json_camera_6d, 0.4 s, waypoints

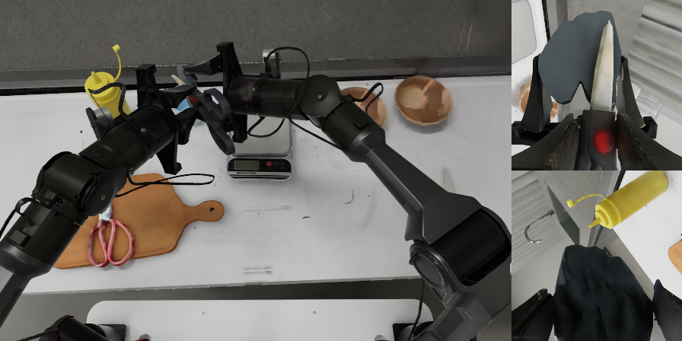R -98 -130 687, -87 -15 47, 14 84 52, 74. L -99 -104 618, 44 -54 72, -11 -82 -56, 27. Camera 863, -1 -39 -92
{"right": {"position": [-0.098, -0.130, 0.687], "rotation": [0.480, -0.517, 0.709, 0.136, 0.842, 0.522], "gripper": 0.074}, "left": {"position": [-0.099, -0.104, 0.618], "rotation": [-0.892, -0.163, 0.422, -0.112, -0.824, -0.555], "gripper": 0.027}}

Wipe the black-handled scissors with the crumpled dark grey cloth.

{"right": {"position": [-0.116, -0.154, 0.694], "rotation": [0.480, -0.540, 0.691, 0.120, 0.821, 0.557], "gripper": 0.033}, "left": {"position": [-0.098, -0.109, 0.612], "rotation": [-0.886, -0.171, 0.432, -0.126, -0.807, -0.577], "gripper": 0.000}}
